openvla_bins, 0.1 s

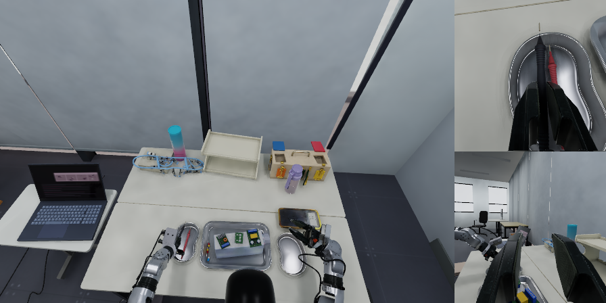R 231 262 819, -84 -54 -6, 38 -68 63, 29. L -211 378 1003, 19 -12 97, 97 17 -17, 9. Camera 1052, 0 -68 -73

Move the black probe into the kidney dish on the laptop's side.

128 128 128 128 128 128 95 129 133 133 127 128 127 0
